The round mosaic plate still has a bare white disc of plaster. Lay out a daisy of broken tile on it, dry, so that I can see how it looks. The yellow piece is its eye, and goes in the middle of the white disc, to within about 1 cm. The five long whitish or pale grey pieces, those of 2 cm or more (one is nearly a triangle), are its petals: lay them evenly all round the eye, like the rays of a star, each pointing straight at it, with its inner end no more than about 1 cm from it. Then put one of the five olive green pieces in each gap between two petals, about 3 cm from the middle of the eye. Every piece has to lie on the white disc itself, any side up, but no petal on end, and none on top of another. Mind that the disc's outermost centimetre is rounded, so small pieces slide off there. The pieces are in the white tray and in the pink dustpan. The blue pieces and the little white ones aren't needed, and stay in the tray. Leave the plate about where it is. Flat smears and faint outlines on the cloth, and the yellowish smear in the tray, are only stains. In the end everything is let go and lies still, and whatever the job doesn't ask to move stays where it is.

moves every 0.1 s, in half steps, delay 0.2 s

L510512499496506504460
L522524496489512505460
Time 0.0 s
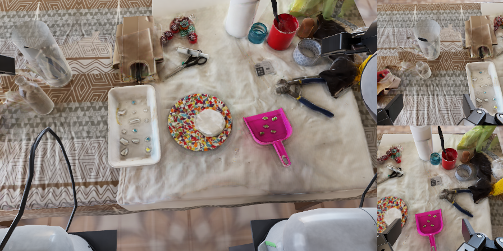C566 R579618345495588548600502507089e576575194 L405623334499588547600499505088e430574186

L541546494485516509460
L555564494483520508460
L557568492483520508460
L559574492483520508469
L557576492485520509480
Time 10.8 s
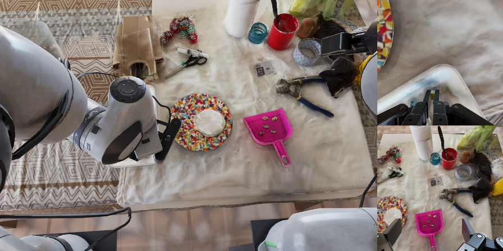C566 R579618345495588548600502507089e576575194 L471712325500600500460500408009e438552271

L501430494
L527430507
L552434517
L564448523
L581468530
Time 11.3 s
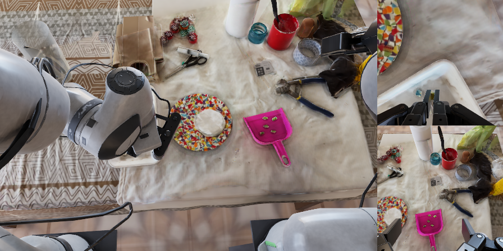C566 R579618345495588548600502507089e576575194 L472703326499600501460501409009e434549263

L593484536494498499491
L603498539494498499491
L589508533492498499491
L589514535492498501491
L590516539492498501491
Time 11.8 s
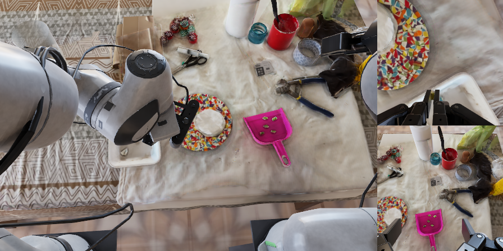C566 R579618345495588548600502507089e576575194 L484696332500600503459503409009e435549262

L600516544492498501491
L587514537492500503491
L588516539494500503491
L592516542494500503491
L600516546494500503491
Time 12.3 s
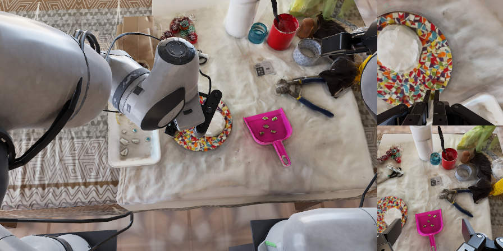C566 R579618345495588548600502507089e576575194 L498696338501600502459502409009e441552269

L584516539494500503491
L584524539494500503491
L579530536494500503491
L577532534494500503491
L558528524494500503491
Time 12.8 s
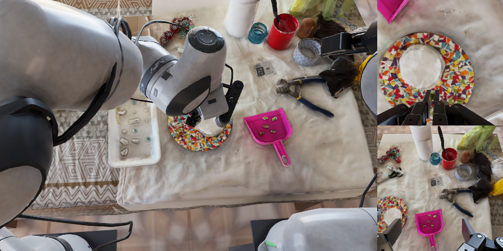C566 R579618345495588548600502507089e576575194 L511696345501600502459502409009e447556276

L547534517
L535538512
L525544509
L522544504
L518540504
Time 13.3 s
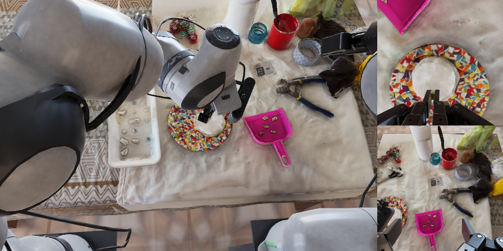C566 R579618345495588548600502507089e576575194 L518700348501600502459502409009e452560282

L518536504
L519534506
L519530506
L519526506
L517522506
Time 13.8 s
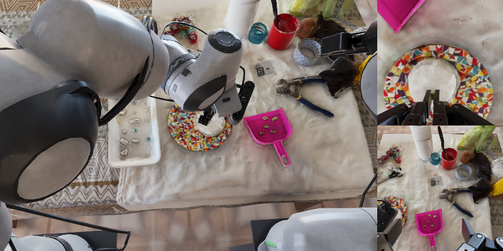C566 R579618345495588548600502507089e576575194 L518704348499600500459500409009e453562284

L517518506
L517516506
L517516506
L517516506
L516522506
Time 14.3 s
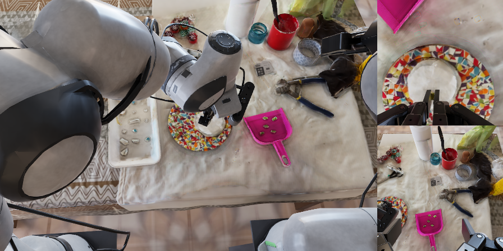C566 R579618345495588548600502507089e576575194 L518705348499600500459500409009e454563285

L512524503
L508518503
L504510500
hold
hold
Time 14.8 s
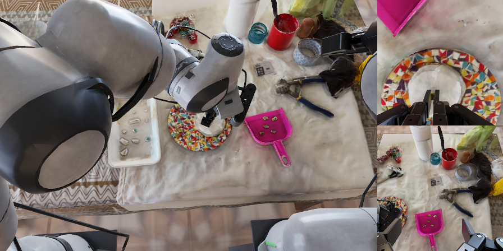C566 R579618345495588548600502507089e576575194 L520708349499600499459499409009e456565287

hold
hold
L500500500500500498514
L500500500500500498513
L500500500500500500513
hold
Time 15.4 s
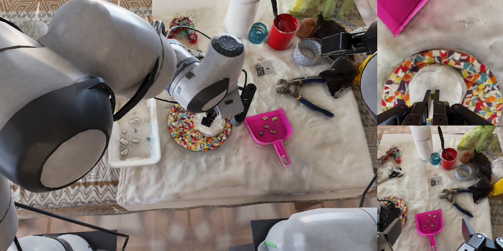C566 R579618345495588548600502507089e576575194 L521708349500600500459499409013e456565287

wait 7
L493488491
L486474484496500502500
L486466484
L486458484
L469446491498492502500
L450440493498486500500
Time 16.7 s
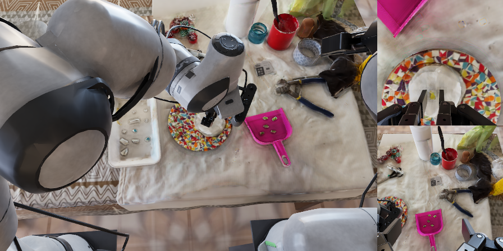C566 R579618345495588548600502507089e576575194 L520707349499600499459499409022e455565287

L422446494498478500508
L400456494498476500508
L388466493498474500506
L384476490496474498500
L388480491498474498500
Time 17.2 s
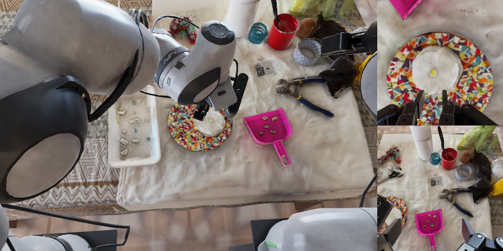C566 R579618345495588548600502507089e576575194 L512701351498600500467499406030e450561283

L392484491498474496500
L425484490501480494500
L427486490501480494495
L424486492501480494495
L412486497503476494500
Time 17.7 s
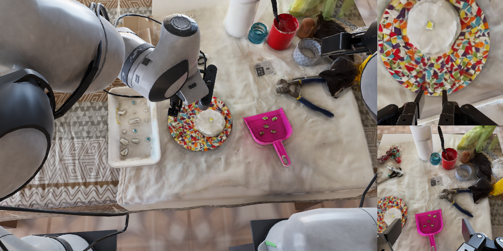C566 R579618345495588548600502507089e576575194 L493700353497600499481498402029e443557280

L430486495503482494500
L426484496503480494500
L424484494501480494500
L414486497503476494500
L432486495503482494500
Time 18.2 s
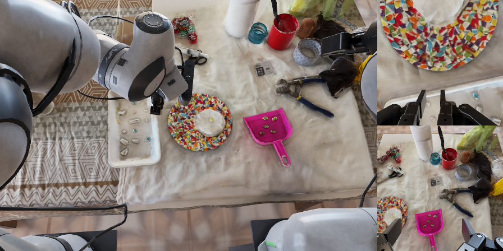C566 R579618345495588548600502507089e576575194 L479700354497600499492498400025e439555278

L428488497503480494500
L426488496503480494500
L416490499503478494500
L412506499503474494500
L420518498503472494500
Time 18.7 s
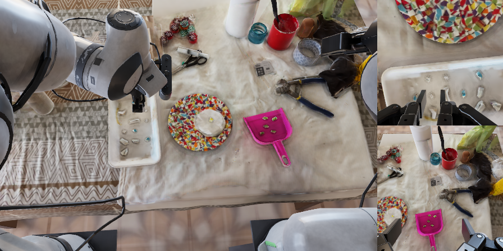C566 R579618345495588548600502507089e576575194 L465700356497600499504499400025e435553277

L438524496503476494500
L460528494503480494500
L478534496503482494500
L492536497501486494500
L498536498500490496500
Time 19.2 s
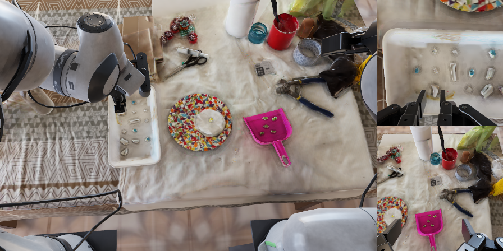C566 R579618345495588548600502507089e576575194 L452704357498600499517500401025e433554278

L498526500500494496500
L500522500502496496500
L500518502
L500514502
L500510502
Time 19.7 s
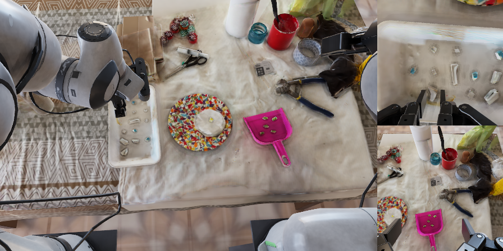C566 R579618345495588548600502507089e576575194 L451709356498600499520500402025e434556282

L500506502
hold
hold
hold
hold
